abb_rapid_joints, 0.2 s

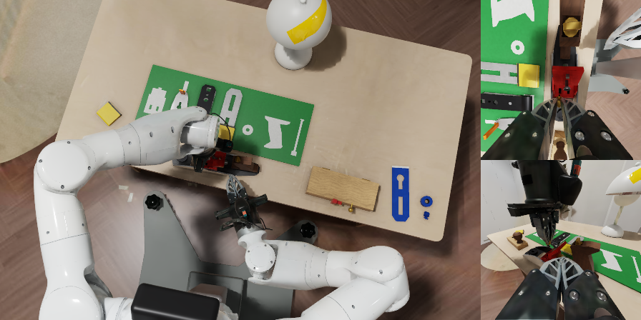R joints -25 -44 -38 -120 56 -25 -57, 374 -14 99, 81 50 -30, 52 -85 0, 0. L joints -5 -66 28 -84 -44 50 -46, 440 75 83, 0 0 -100, -100 -4 0, 4. Camera 163 -93 1413, 20 5 -98, 20 -98 -1
T_ROB_R: MoveAbsJ [-24.7,-44.1,-37.9,-120.0,56.3,-24.8,-57.3], vmax, fine, tool0;
T_ROB_R: g_MoveTo 0.0;
T_ROB_L: MoveAbsJ [-4.6,-66.0,27.9,-84.1,-44.2,49.8,-46.1], vmax, fine, tool0;
T_ROB_L: g_MoveTo 4.3;

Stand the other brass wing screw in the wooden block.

T_ROB_R: MoveAbsJ [-24.7,-43.4,-38.4,-120.8,55.7,-24.7,-57.7], vmax, fine, tool0;
T_ROB_L: MoveAbsJ [-5.3,-66.0,28.0,-84.3,-44.3,49.9,-46.6], vmax, fine, tool0;
T_ROB_L: g_MoveTo 0.0;
